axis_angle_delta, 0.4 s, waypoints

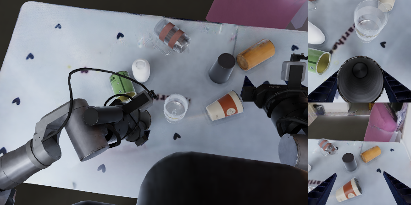R 439 -222 249, 81 12 -57, 13 -99 -2, 103. L 314 106 113, 36 -38 -85, -73 -68 0, 80. Camera 118 38 911, 31 4 -95, 13 -99 0

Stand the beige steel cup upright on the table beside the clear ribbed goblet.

right position: 0.0 -2.3 0.8; rotation: -0.85 -0.26 -0.45 0.3
left position: -3.2 -4.6 1.8; rotation: 0.09 0.11 -0.99 8.9; gripper: 3.9
